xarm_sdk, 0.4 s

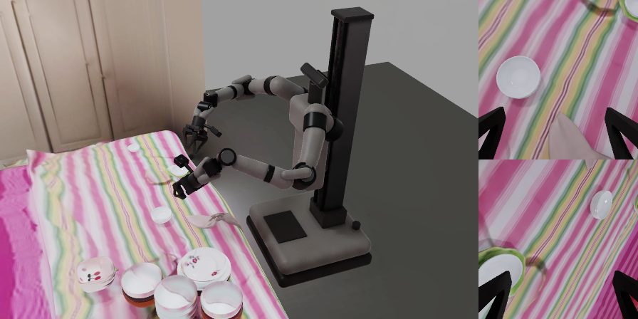R 543 -89 160, 44 53 -73, 47 56 68, 89. L 634 158 149, 33 -57 -75, -87 -50 0, 89. Base. Camera 898 1573 1258, -27 -78 -56, -95 32 0
right.set_servo_cartesian([543.2, -89.3, 159.7, 136.8, -0.3, 140.3])
right.set_gripper_position(840)
left.set_servo_cartesian([634.2, 158.2, 149.5, -180.0, -41.5, -60.1])
left.set_gripper_position(841)
base.move(0.0, 0.0, 0.0)

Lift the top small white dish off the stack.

right.set_servo_cartesian([543.3, -89.4, 159.7, 136.7, -0.3, 140.2])
left.set_servo_cartesian([634.2, 158.2, 149.6, -179.9, -41.5, -60.1])
left.set_gripper_position(848)
base.move(19.9, -2.6, 0.0)
